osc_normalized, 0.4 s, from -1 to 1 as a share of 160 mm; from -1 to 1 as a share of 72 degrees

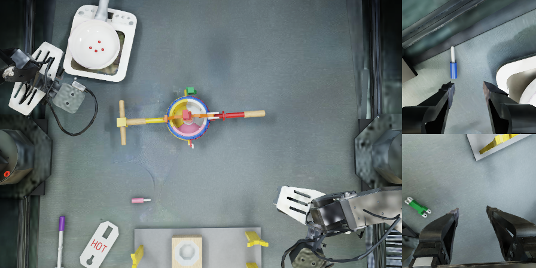R -103 -197 106, -12 16 -98, 36 93 11, 46. L 164 344 67, 1 -1 -100, 88 -47 1, 34. Camera 0 7 849, 7 0 -100, 0 -100 0

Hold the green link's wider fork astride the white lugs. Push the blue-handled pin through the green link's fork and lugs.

[-0.024, -0.608, -0.209, -0.065, -0.097, 0.432, -0.53, 0.000, -0.002, 0.000, 0.000, 0.000, 0.000, -0.17]
